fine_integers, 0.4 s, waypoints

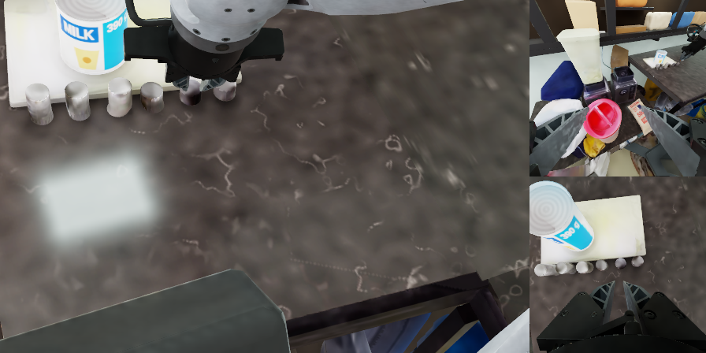R 477 -208 70, 27 -6 -96, -25 -97 -1, 13. L 255 393 204, 75 -33 -58, -40 -91 0, 83. Camera -3 6 692, 47 -32 -82, -38 -92 13
47696,-20753,7005,30584,-3963,4395,1265,25490,39319,20388,25778,-5447,13336,8260

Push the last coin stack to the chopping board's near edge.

44015,-18931,12122,30797,-2718,4431,6852,25490,39319,20388,25778,-5447,13336,8260
